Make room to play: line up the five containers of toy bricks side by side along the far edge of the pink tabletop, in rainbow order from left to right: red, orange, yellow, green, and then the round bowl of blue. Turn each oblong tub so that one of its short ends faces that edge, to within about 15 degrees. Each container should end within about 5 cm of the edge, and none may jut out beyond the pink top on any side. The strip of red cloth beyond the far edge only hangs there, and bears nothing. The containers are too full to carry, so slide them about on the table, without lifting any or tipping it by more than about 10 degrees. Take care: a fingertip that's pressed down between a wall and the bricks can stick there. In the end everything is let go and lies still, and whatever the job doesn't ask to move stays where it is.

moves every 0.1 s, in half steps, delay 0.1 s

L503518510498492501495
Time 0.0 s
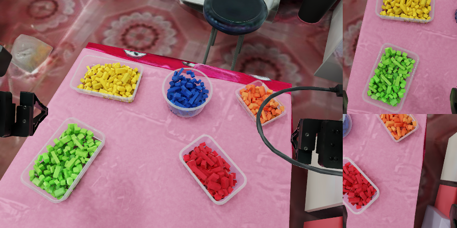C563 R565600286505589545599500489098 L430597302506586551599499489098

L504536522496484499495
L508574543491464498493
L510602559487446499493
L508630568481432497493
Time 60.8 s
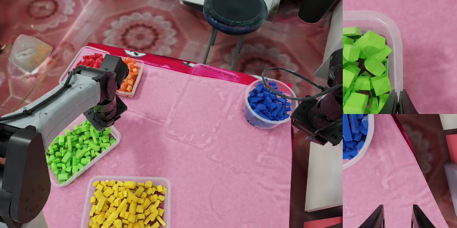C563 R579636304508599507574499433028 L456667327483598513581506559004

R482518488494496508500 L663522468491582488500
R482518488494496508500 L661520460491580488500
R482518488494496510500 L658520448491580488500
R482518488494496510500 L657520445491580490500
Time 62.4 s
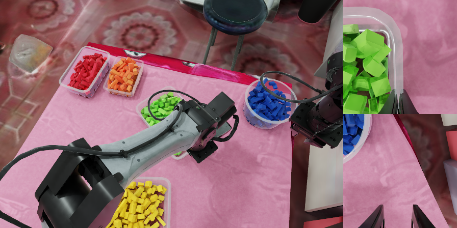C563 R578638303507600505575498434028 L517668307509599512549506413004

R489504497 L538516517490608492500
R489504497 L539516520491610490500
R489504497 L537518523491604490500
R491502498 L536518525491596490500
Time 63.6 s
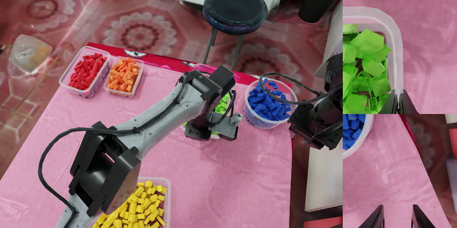C563 R577639302504600505575500434028 L521667318513599501474504404004

L520510488492510492500
L520510488492510492500
L518510489492510494500
L518510489492510494500
L520510488492510492500
L520510488492510492500
L518510489492510494500
L518510489492510494500
L520510488492510492500
L520510490492510492500
L520510488492510492500
L520510488492510492500
L520510488492510492500
L518510489492510494500
L517510487492510494500
L518510489492510492500
L520510488492510492500
L517510487492510494500
L517510487492510494500
L523516485489512491514
L526520482485514490513
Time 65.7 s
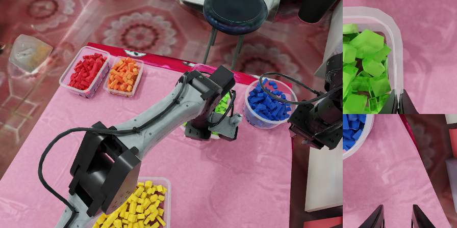C563 R577639302504600505575500434028 L521667317513599500473504404009

L525514485487512491516
L522502490490510492509
L521480492494508493506
L522464496496508493500
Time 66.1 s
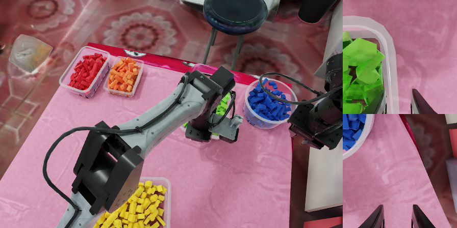C563 R577639302504600505575500434028 L522667316514599496471501404025

L522452496496506493500
L520446499496506493500
L506440484503486495500
L491438467507466496500
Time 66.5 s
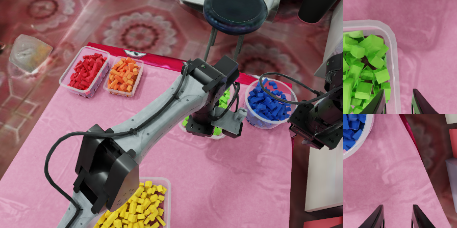C563 R577639302504600505575500434028 L522658316514599496471501404026

L467448434506430498500
L466444412509404493500
L461464397506386492506
L456490394500374492506
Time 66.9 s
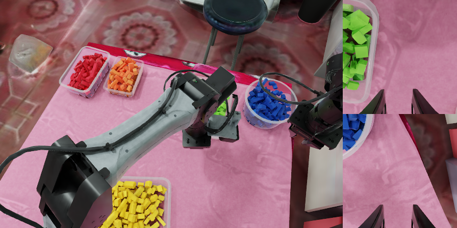C563 R577639302504600505575500434028 L515653303513599507509506401029

L451510397496368493500
L450514402496364495500
L453508403498362494500
L457502404502362491500
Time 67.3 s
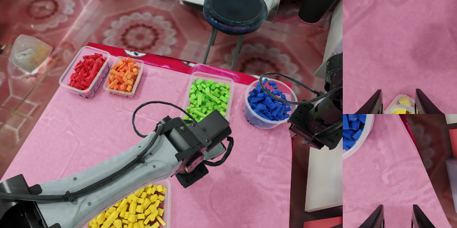C563 R577639302504600505575500434028 L505656285505599511566505425031

L459500410506364490500
L458500414506366492500
L469512440507394494500
L479524460505422495500
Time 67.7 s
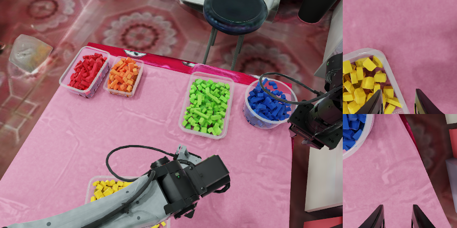C563 R577639302504600505575500434028 L499658270498599515597506476031

L489518482503452497500
L500506492503474495500
L506496498503488495500
L506496498503496497500
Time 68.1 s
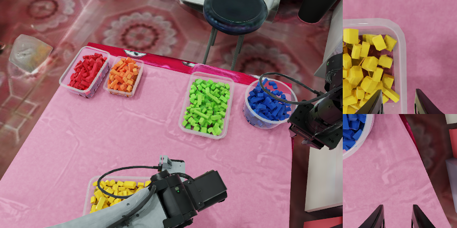C563 R577639302504600505575500434028 L496661268494599515600506496031

L506496498
L508496498
L507496496
L507496496
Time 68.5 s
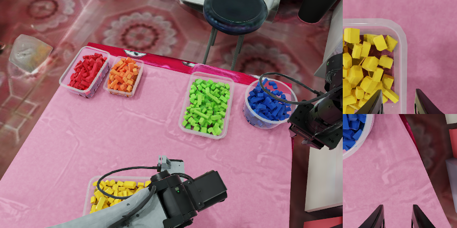C563 R577639302504600505575500434028 L496661268494599516600506497031

L507496496
L506496498
L506496498
L506496498
L506496498
L506496498
L506496498
L506496498
L504496501
L502496501
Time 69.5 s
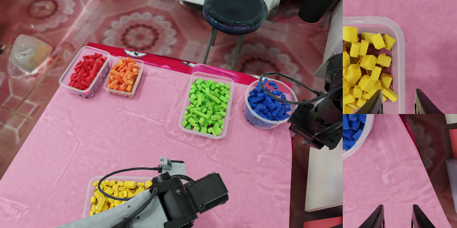C563 R577639302504600505575500434028 L497660267495599516600506496032

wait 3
L501512498
L500526492499500502500
L495536491
L496542493
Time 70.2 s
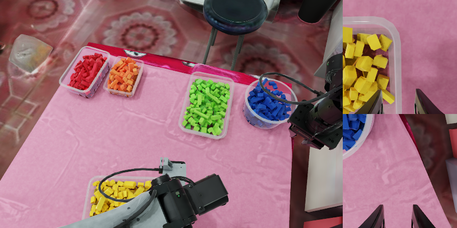C563 R577639302504600505575500434028 L498662267497598517600504496032

L495544495497498505495
L490546494496498507495
L490540494496500507493
L490534494496500507493
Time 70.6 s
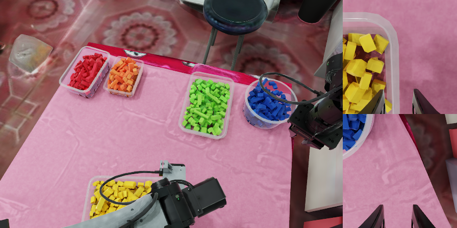C563 R577639302504600505575500434028 L498666267498598518600503497026

L490528494496500507493
L493524496496500507493
L493520496496500507493
L493520496496500507493
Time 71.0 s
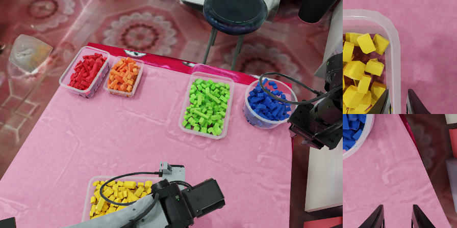C563 R577639302504600505575500434028 L497668267497598517600503497015

L495518495496500507494
L495518495496500507495
L495518495496500507495
L495516495495500505495
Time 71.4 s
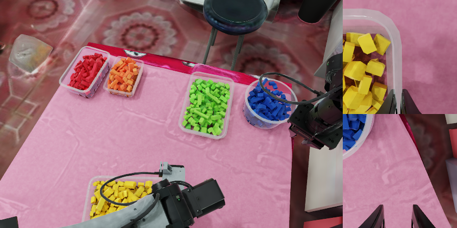C563 R577639302504600505575500434028 L497668267497598517600504497005

L495516495495500505495
L495516495495500505500
L495512495494510502500
L495506495493520498507
L491506496494542500500
L489506497494562500500
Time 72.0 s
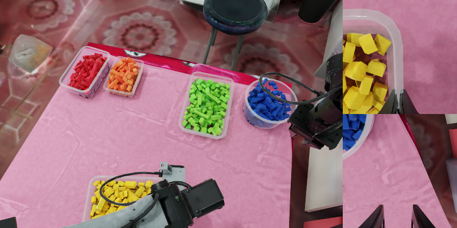C563 R577639302504600505575500434028 L497668266499598517600503491005

L484506500494580502500
L478506502496592501500
L470508504497602503500
L464508506497606503500
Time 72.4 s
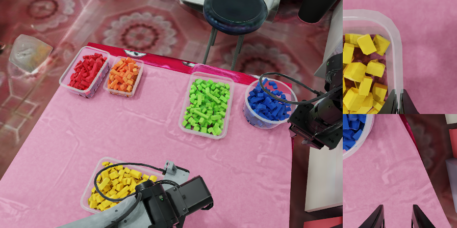C563 R577639302504600505575500434028 L494668267506598516590501456005

L456508512499608502500
L450508516499610502500
L444508522499612502500
L441510527499614502500
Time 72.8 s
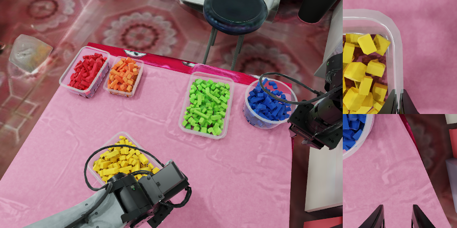C563 R577639302504600505575500434028 L486668272512598512561502421005

L445508540498614501500
L451506549498616499500
L464506560498612499500
L478506572497606497500
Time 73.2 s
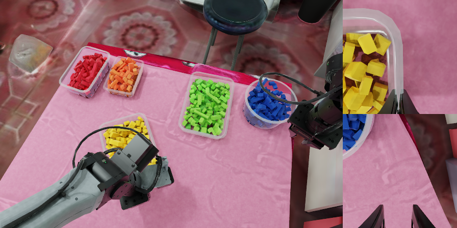C563 R577639302504600505575500434028 L476668281515599505519502402005

L499506585496590495500
L511506594498576492500
L521506592498556492500
L524508587498542492500
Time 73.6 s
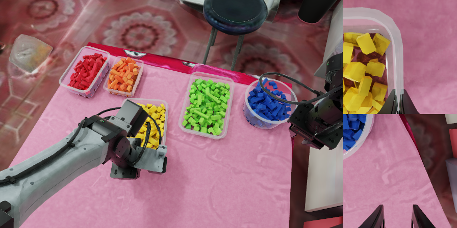C563 R577639302504600505575500434028 L475668297515599499485501401005

L527508584495528491500
L527508584495518491500
L525508584496512493500
L525510582496508493500
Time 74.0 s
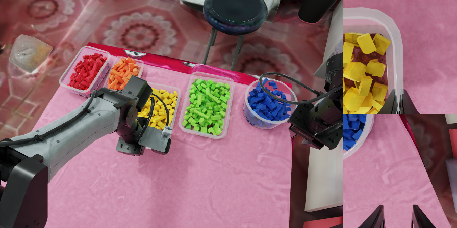C563 R577639302504600505575500434028 L479668311516599498475502403005

L523510583494506493500
L518512582494506493500
L512508565497504497500
L507502548499504498500
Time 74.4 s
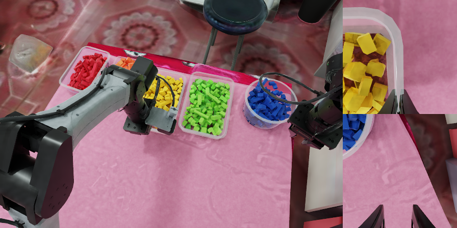C563 R577639302504600505575500434028 L482668325517599498473503404005

L502502524
L500504515
L498506509
L498508507
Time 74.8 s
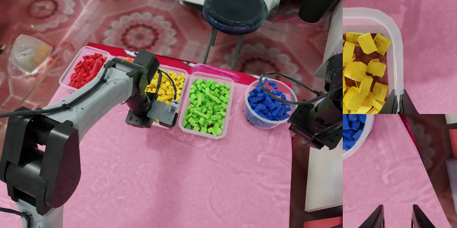C563 R577639302504600505575500434028 L483668327516599499473503404005

L498508507
L498508507
L498508507
L498508507
L498508507
L498508507
L498508507
L497508505
L498506501
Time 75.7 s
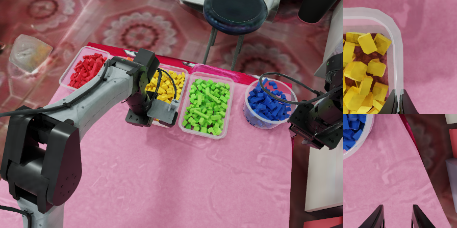C563 R577639302504600505575500434028 L482668328516599499472504404005

L499506496
L501506496
L501506496
L501506496
L501506496
L501506496
L501506496
L501504496
L501504496
L501504496
L501504496
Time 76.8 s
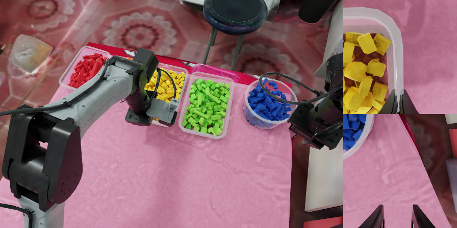C563 R577639302504600505575500434028 L482668329517599499472503404005

L501504496
L508494498496498495514
L513486501498496492513
L514466506502496491516
L514444513510496491508
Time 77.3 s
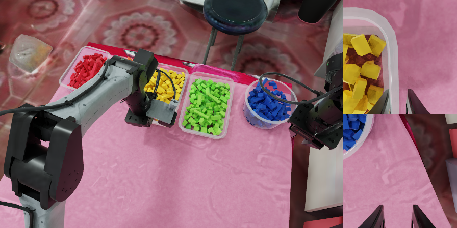C563 R577639302504600505575500434028 L483668328518598495472501404021

L511434511511498493506
L508424508509498493500
L509408510511498493500
L509398512512498492500
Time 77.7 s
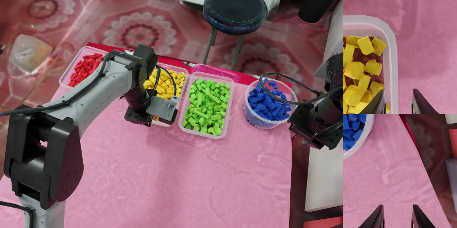C563 R577639302504600505575500434028 L483663327518598493472498404026

L476418504513492501509
L444440499511486509509
L404450489509474512513
L378458479508464512509
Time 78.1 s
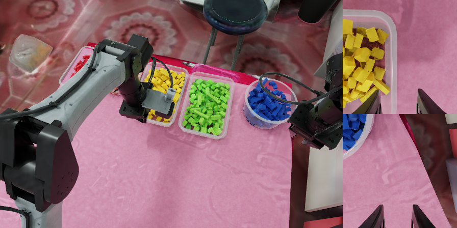C563 R577639302504600505575500434028 L476657327516598494478497403039

L371442475507460511513
L373424475507458511509
L382412476509462510513
L390408476507464511509
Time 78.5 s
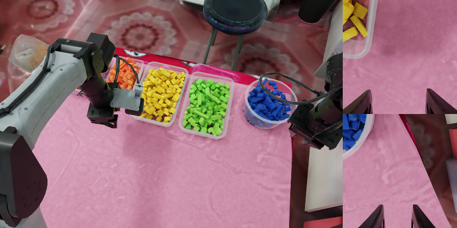C563 R577639302504600505575500434028 L455649323513599495500495400056

L416424482509472510513
L440436492511480509509
L469448500514488506500
L485456504514494505500
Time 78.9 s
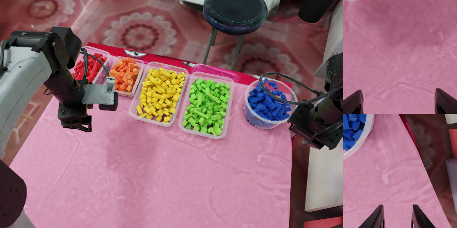C563 R577639302504600505575500434028 L444644319510599493513492401069

L493462504514496505500
L495462504514498505500
L495464504514498505500
L495464504514498505500
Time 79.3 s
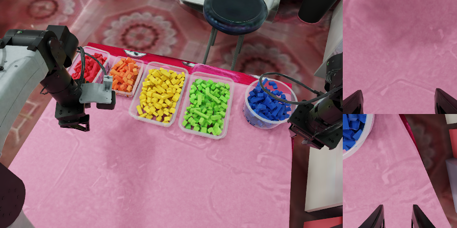C563 R577639302504600505575500434028 L443643319510599493513492401069

L495464504514498505500
L495464504514498505500
L495464504514498505500
L497468505513498503500
L499480502509500502500
L501494502
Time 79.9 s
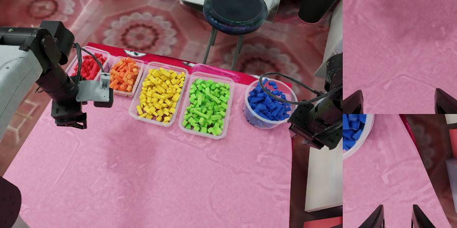C563 R577639302504600505575500434028 L443638320509600499515498401069

hold
hold
L502502501
L502502501
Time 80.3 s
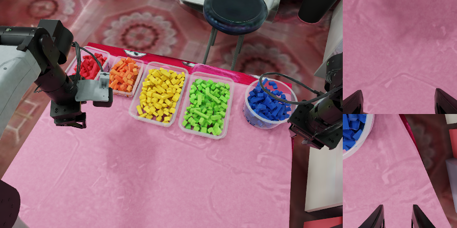C563 R577639302504600505575500434028 L442638320508600499515498401069

hold
hold
hold
hold
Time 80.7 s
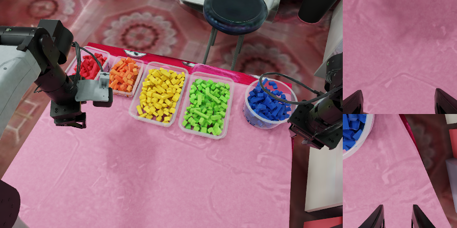C563 R577639302504600505575500434028 L442638320508600499515498401069

hold
hold
hold
hold
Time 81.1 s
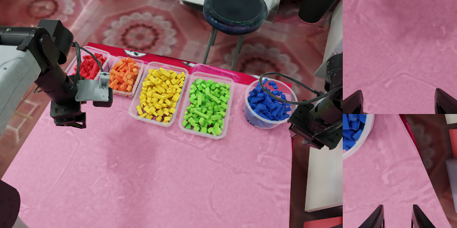C563 R577639302504600505575500434028 L442638320508600499515498401069

done
